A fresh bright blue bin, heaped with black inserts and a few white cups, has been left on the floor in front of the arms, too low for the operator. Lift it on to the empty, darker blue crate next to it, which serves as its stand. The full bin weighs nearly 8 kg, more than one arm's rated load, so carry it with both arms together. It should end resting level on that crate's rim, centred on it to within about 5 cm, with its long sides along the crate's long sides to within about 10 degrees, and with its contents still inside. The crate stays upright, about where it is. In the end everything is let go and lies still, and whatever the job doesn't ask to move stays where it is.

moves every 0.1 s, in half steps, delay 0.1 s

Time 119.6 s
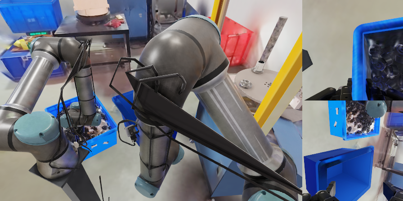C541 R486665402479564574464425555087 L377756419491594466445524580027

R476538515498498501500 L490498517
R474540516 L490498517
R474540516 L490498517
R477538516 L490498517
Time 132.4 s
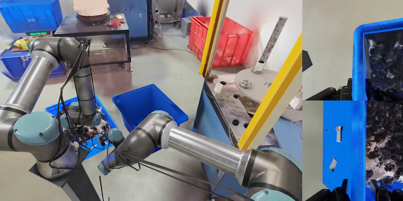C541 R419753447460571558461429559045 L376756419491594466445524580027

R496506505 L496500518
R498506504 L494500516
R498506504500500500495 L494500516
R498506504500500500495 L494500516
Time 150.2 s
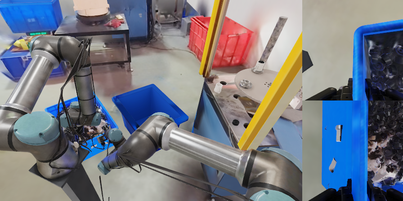C541 R418755448460571557460430559030 L376754418490594467445523580025

R486470508503500505490 L505504479
R484470509505500504490 L503504480
R484470509505500504490 L503504480
R484470509505500504490 L503504480
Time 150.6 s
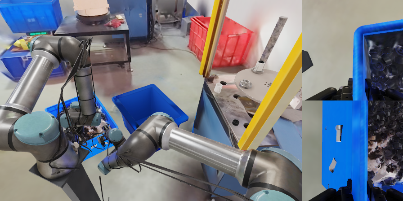C541 R419755447460571557460430559030 L377754418490594467445523580025

R484470509505500504490 L503504480
R484470509503500505490 L503504480
R485470510503500505490 L503504480
R485470510503500505490 L503504480
R485470510503500505490 L504504482
R484470512503500505490 L504504482
R484470512503500505490 L504504482
R484470512503500505490 L504504482
R484470509503500505490 L503504480
R484470509503500505490 L503504480
R486470508503500505490 L505504479
R486470508503500505490 L505504479
R487470507503500505490 L505504477
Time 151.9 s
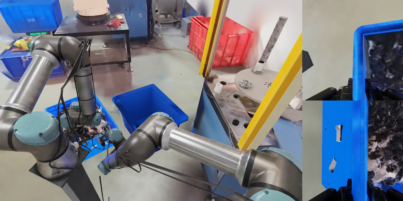C541 R419755447460571558460430559030 L377754418490594467445523580025

R487470507505500506490 L505504477
R487472507505500506490 L507504475
R488472504503500505490 L507504475
R488472504503500505490 L507504475
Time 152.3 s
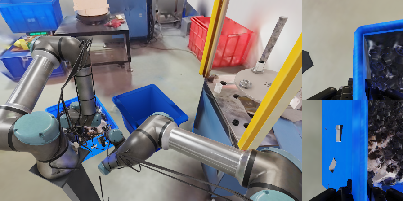C541 R419755447459571558460430559030 L377754418490594467445523580025

R490472503503500505490 L509504474
R488472501505500504490 L507504473
R488472501505500504490 L509504471
R490472500505500504490 L509504471
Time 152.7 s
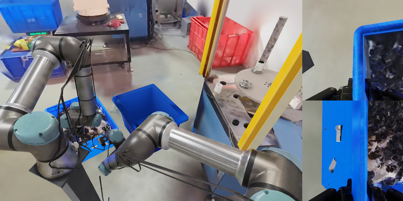C541 R419755446459571558460430559030 L377754417490594467445523580025

R490472500 L509502471
R492472499 L511502470
R492472499 L511502470
R492472499 L511504470
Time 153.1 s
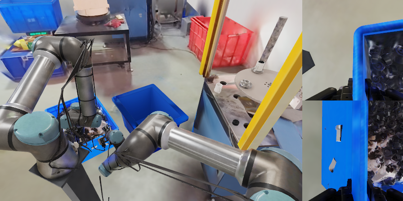C541 R420755445459571558460429559030 L378754416490594467445523580025

R492472499 L511504470
R490472500 L509504471
R490472503 L509504474
R490472503 L509502474
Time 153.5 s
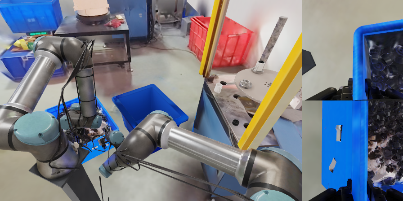C541 R421755444459571558460429559030 L379754414490594467445523580025

R490472503 L507502475
R490472503 L509502474
R490472503 L509504474
R490474503 L509504474
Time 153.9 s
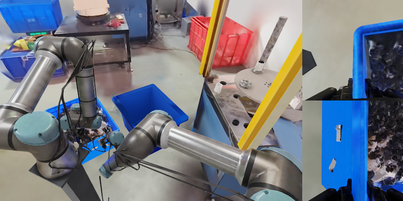C541 R421755443459571558460429558030 L379754414490594467445523580025

R488474501 L509504474
R488472501 L509504474
R488472501 L507502475
R488472501 L507502475
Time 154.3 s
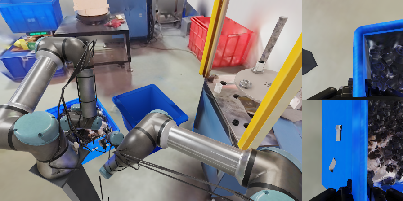C541 R422755442459571558460429558030 L380754413490594467445523580025

R488472504 L507502475
R488474504 L507504475
R488474504 L505504477
R486474505 L506504478
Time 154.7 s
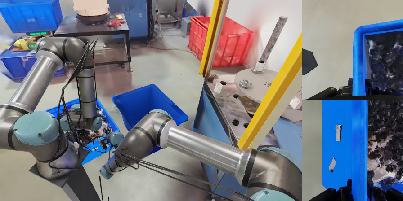C541 R422755441459571558460429558030 L380754412490594467445523580025

R487474507 L505504479
R486472508 L503502480
R486472508 L503502480
R484472509 L503502480
R484472509 L503502480
R484474509 L503502480
R484474509 L503504480
R484474509 L503504480
R484472509 L503504480
R484474509 L503502480
R484472509 L503502480
R484474509 L503502480
R486474508 L503502480
R486474508 L503502480
R486474508 L505504479
R486474505 L505504479
R486474505 L505504477
R488474504 L507502475
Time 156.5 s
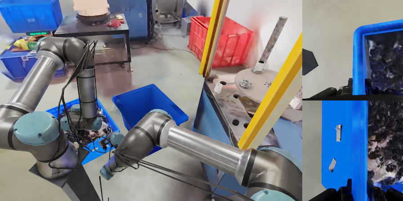C541 R422755441459571558460429558030 L380754412490594467445523580025

R488474504 L507502475
R490474503 L509502474
R488474501 L507502473
R490476500 L509504471
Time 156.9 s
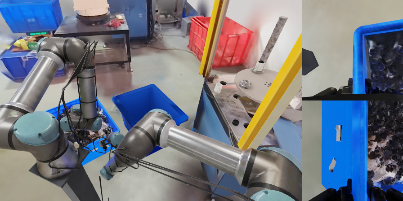C541 R423755440459571558460429558030 L381754411490594467445523580025

R492476499 L509504471
R492476499 L511504470
R492476499 L511502470
R492474499 L511502470
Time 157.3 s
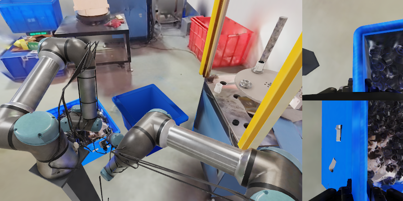C541 R423755439459571558460429558030 L381754410490594467445523580025

R490474497 L511502470
R492476496 L509502469
R492476496 L509502469
R492476496 L509502469
